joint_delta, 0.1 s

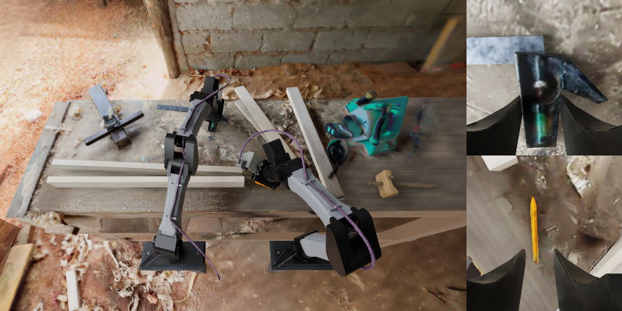R joints 24 77 48 -37 -11 -43, 252 -109 72, 29 34 -90, 91 -39 15, 30. L joints -12 149 136 -49 -1 -3, 568 106 17, 46 -8 -88, -16 -99 0, 38. Camera -98 6 953, 46 1 -89, 0 -100 -1

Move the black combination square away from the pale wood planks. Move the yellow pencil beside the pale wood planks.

R500500500500500500501 L502512525495506503462
